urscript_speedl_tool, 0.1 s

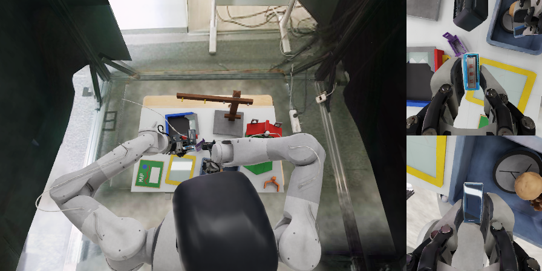R 16 1153 293, -28 96 -5, 95 28 12, 20. L -75 1053 380, 63 76 17, 12 12 -99, 19. Camera 1239, -1 92 39, 100 1 0

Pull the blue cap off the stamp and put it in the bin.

speedl(in_tool([0.007, 0.022, 0.053, 0.00, 0.00, 0.00]), a=5) # right
rq_move(255) # right
speedl(in_tool([-0.004, -0.005, 0.004, -0.09, -0.11, -0.19]), a=5) # left
rq_move(254) # left
